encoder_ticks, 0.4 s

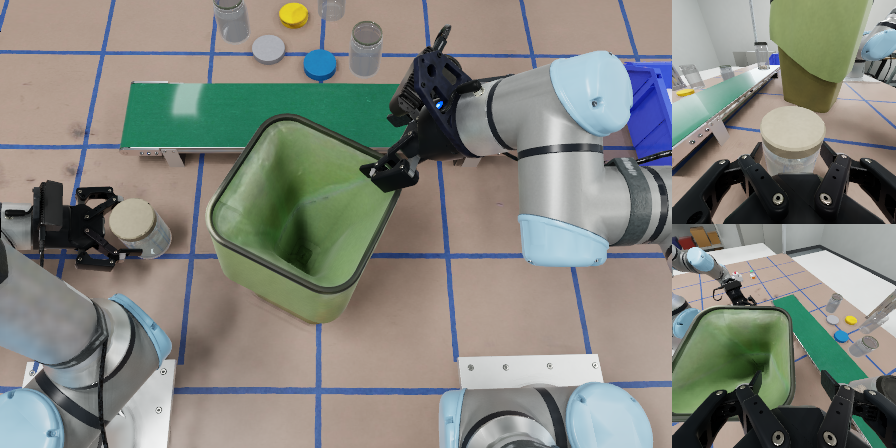R joints 92 -116 128 -123 -57 -55, 369 -86 308, 29 54 -79, 89 -46 0, 88. L joints -38 -98 -140 -85 47 154, 346 313 61, 15 -88 -45, -99 -17 0, 87. Camera 0 -5 926, 38 -3 -93, -2 -100 3
3091,731,3503,649,1399,1417,88,1618,928,453,1086,2587,3803,87

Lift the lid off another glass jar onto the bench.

3134,774,3465,643,1385,1437,88,1615,926,451,1089,2584,3801,87
